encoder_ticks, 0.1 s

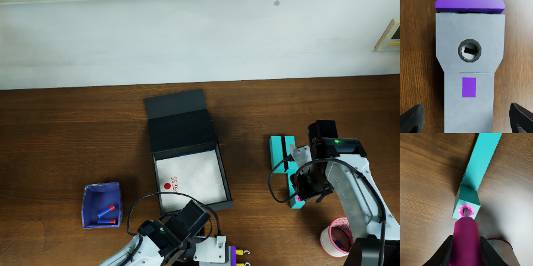R joints -4 100 76 -66 1 -21, 317 -277 115, 0 -2 -100, 29 -96 2, 21. L joints -46 90 49 -35 14 45, 183 4 61, -3 -33 -94, -100 4 1, 67. Camera 60 -7 941, 47 0 -88, -3 -100 -1
1999,3190,2913,1299,2062,1812,21,1526,3074,2609,1645,2203,2558,67

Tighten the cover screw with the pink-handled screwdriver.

2000,3208,2899,1319,2062,1813,9,1526,3074,2609,1645,2203,2558,66
